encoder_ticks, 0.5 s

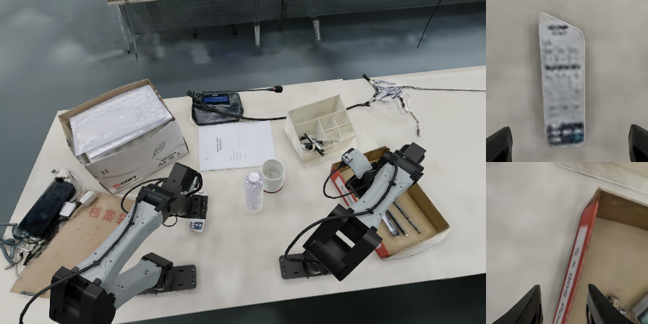R joints -51 74 61 -69 -23 -83, 198 -369 155, 39 15 -91, 53 -84 9, 33. L joints -30 62 43 -55 0 -19, 189 123 104, 26 -15 -96, -20 -97 10, 79. Camera -136 -23 942, 49 -3 -87, -10 -100 -2
1465,2890,2744,1265,1782,1104,33,1712,2749,2541,1426,2050,1836,79

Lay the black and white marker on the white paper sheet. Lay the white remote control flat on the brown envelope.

1318,2977,2782,1290,1850,1043,32,1703,2748,2535,1430,2042,1820,78
